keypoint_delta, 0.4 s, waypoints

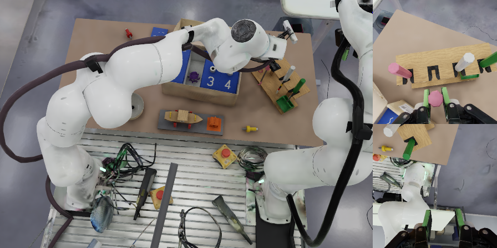R 541 771 554, 8 87 -48, 98 2 20, 41. L 339 932 636, 49 83 27, 46 2 -89, 19. Camera 1162, 1 93 37, 100 -1 0

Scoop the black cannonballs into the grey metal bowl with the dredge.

R501500500503500501494500499 L500514499492498518508499485
